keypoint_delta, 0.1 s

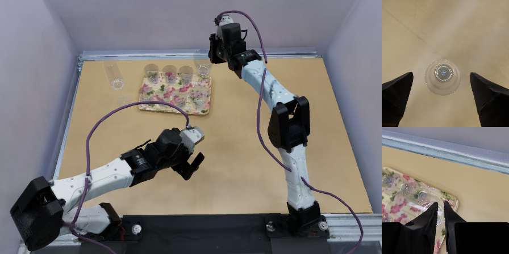R 72 782 767, -36 47 81, 93 15 33, 10. L -17 857 369, 59 64 49, 65 0 -76, 83. Camera 972, -1 87 49, 100 1 0

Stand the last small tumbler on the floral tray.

R497503498505502501487500495 L500500500503500497497500503
